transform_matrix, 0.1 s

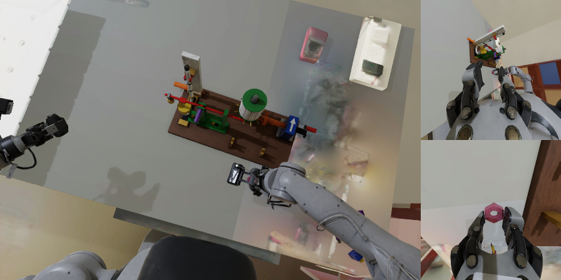R 353 -126 14, 3 27 -96, 100 -8 0, 39. L 335 439 304, 74 -63 -24, -14 -49 86, 32. Camera 242 4 1031, 21 6 -98, 26 -97 0
right matrix: 0.077 0.997 0.026 0.353 0.960 -0.081 0.268 -0.126 0.269 0.004 -0.963 0.014; gripper: 0.039
left matrix: 0.661 -0.140 0.737 0.335 0.600 -0.492 -0.631 0.439 0.451 0.859 -0.241 0.304; gripper: 0.032

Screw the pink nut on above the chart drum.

right matrix: 0.079 0.997 0.024 0.352 0.960 -0.082 0.267 -0.126 0.268 0.002 -0.963 0.025; gripper: 0.000
